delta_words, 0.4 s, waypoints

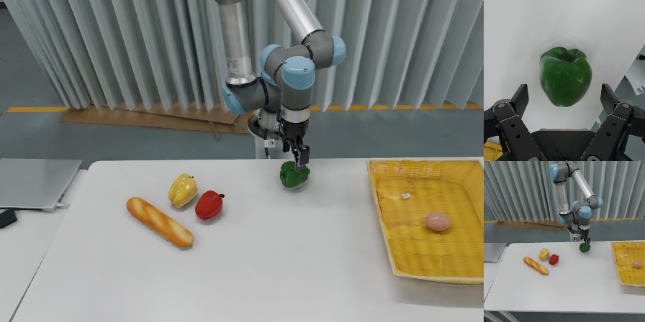R 106 716 718, 0 100 0, -33 0 94, 80. Camera 824, -4 70 71, 100 6 0

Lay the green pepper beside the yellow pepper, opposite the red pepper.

R right 18 down 6 away 9 cw 1 open 1
